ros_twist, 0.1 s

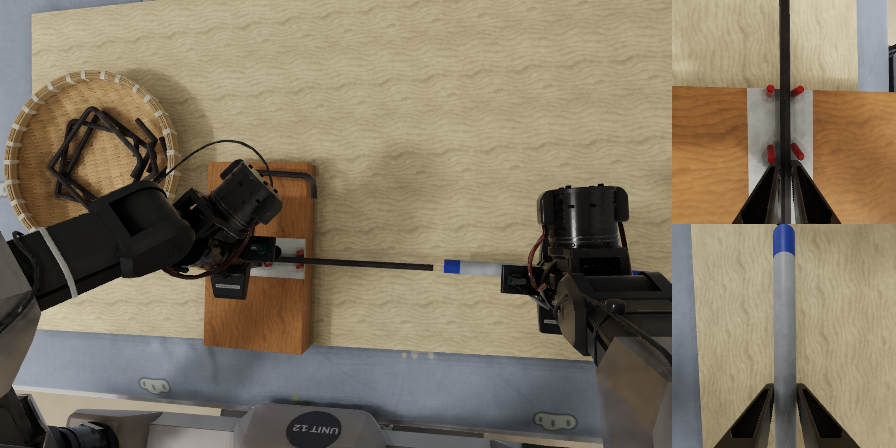R 228 -324 75, -1 0 -100, 100 -7 -1, 18. L 251 59 77, -19 0 -98, -98 6 18, 8. Camera 297 -206 736, 0 22 -98, -2 -97 -22

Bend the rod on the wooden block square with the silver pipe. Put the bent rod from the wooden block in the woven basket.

right_twist: {linear: {x: -0.002, y: 0.064, z: -0.001}, angular: {x: 0.03, y: 0.01, z: -0.03}}
right_gripper: {position: 0.000}
left_twist: {linear: {x: 0.000, y: 0.000, z: 0.000}, angular: {x: 0.00, y: 0.00, z: 0.00}}
left_gripper: {position: 0.000}
